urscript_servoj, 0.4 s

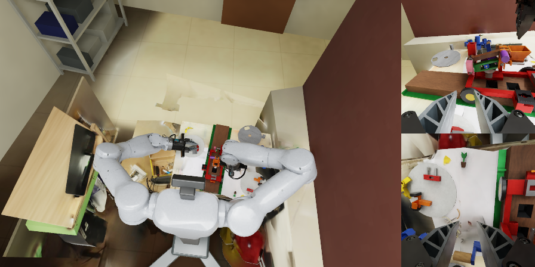R joints 21 -42 -45 -123 -13 -10 67, 299 -209 138, 2 -19 -98, 12 98 -19, 22. L joints 22 -45 22 -78 -61 -27 -29, 428 13 112, 18 -93 -33, -98 -16 -9, 22. Camera -155 -47 1355, 48 3 -88, 10 -99 2
servoj([0.3673, -0.7275, -0.7888, -2.1403, -0.2331, -0.1795, 1.1772]) # right
rq_move(186) # right
servoj([0.3879, -0.7925, 0.3884, -1.3614, -1.0697, -0.4706, -0.5143]) # left
rq_move(187) # left

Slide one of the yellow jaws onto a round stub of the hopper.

servoj([0.3803, -0.6628, -0.8503, -2.2091, -0.3470, -0.1212, 1.1838]) # right
rq_move(190) # right
servoj([0.3942, -0.7790, 0.3921, -1.3722, -1.0478, -0.4590, -0.4415]) # left
rq_move(190) # left
